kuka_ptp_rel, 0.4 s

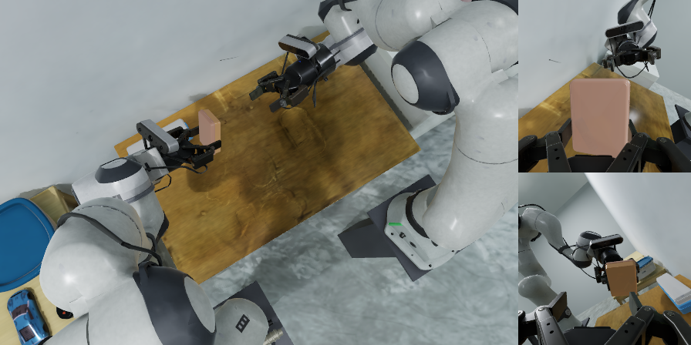R joints 10 30 -15 -126 84 73 -122, 455 -60 230, -13 99 10, 81 17 -57, 87. L joints 27 8 -28 -143 -80 120 122, 460 90 182, 10 -89 -44, -89 -28 37, 76. Camera 125 140 1103, 20 -12 -97, -51 -86 0

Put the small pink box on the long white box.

R: PTP_REL {A1 0.03, A2 0.15, A3 0.03, A4 0.07, A5 0.01, A6 -0.05, A7 -0.12}
R: GRIP(87.8)
L: PTP_REL {A1 -2.62, A2 0.57, A3 0.66, A4 3.45, A5 13.75, A6 10.13, A7 -4.46}
L: GRIP(35.8)
